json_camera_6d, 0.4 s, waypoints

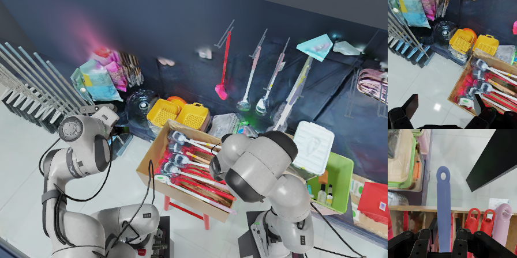R 250 253 1299, 28 61 74, -39 78 -49, 31. L -329 14 981, 1 4 100, 100 -10 -1, 88. Camera 1988, -2 -51 -86
{"right": {"position": [0.250, 0.253, 1.299], "rotation": [0.877, 0.158, -0.453, -0.393, 0.778, -0.489], "gripper": 0.031}, "left": {"position": [-0.329, 0.014, 0.981], "rotation": [-0.095, -0.995, 0.038, 0.995, -0.095, -0.006], "gripper": 0.088}}

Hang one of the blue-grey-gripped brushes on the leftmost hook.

{"right": {"position": [0.252, 0.250, 1.306], "rotation": [0.885, 0.159, -0.438, -0.377, 0.797, -0.473], "gripper": 0.031}, "left": {"position": [-0.329, 0.014, 0.981], "rotation": [-0.095, -0.995, 0.038, 0.995, -0.095, -0.006], "gripper": 0.088}}
